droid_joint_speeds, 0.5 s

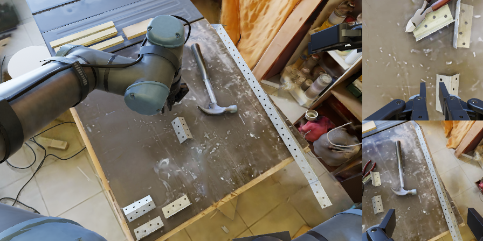R joints -73 -53 -112 -77 82 15, 369 -347 439, 49 -1 -87, -2 -100 -1, 87. L joints -113 -108 -106 -56 90 -38, 464 -54 98, 0 0 -100, 27 -96 0, 18. Camera 91 -13 779, 43 -11 -90, -13 -99 6

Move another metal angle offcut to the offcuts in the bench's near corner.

[0.00, 0.00, 0.00, 0.00, 0.00, 0.00, 0.00, 0.01, -0.25, 0.37, -0.14, 0.00, 0.04, 0.79]
